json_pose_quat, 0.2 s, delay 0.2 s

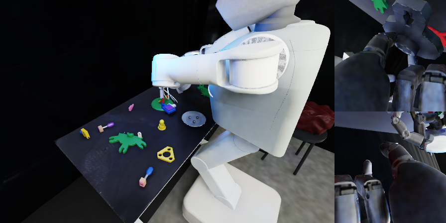R 537 -241 182, 27 58 -77, -96 13 -24, 28, tips -47 -75 201, -45 -112 201, -26 -75 100, -5 -78 93, 13 -85 83. L 470 -176 113, 1 -66 -75, 99 -7 8, 32, tips -44 76 196, -45 119 198, -25 77 99, -4 79 94, 15 84 84. Camera -80 660 622, 51 -60 -62, -77 -64 0
{"right": {"position": [0.537, -0.241, 0.182], "rotation": [0.317, -0.649, 0.681, 0.123], "gripper": 0.028, "thumb": [-0.047, -0.075, 0.201], "index": [-0.045, -0.112, 0.201], "middle": [-0.026, -0.075, 0.100], "ring": [-0.005, -0.078, 0.093], "little": [0.013, -0.085, 0.083]}, "left": {"position": [0.470, -0.176, 0.113], "rotation": [0.266, 0.694, 0.627, -0.232], "gripper": 0.032, "thumb": [-0.044, 0.076, 0.196], "index": [-0.045, 0.119, 0.198], "middle": [-0.025, 0.077, 0.099], "ring": [-0.004, 0.079, 0.094], "little": [0.015, 0.084, 0.084]}}

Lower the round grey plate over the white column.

{"right": {"position": [0.537, -0.241, 0.183], "gripper": 0.031, "middle": [-0.026, -0.076, 0.100]}, "left": {"position": [0.479, -0.189, 0.047], "rotation": [0.239, 0.669, 0.663, -0.236], "gripper": 0.000}}
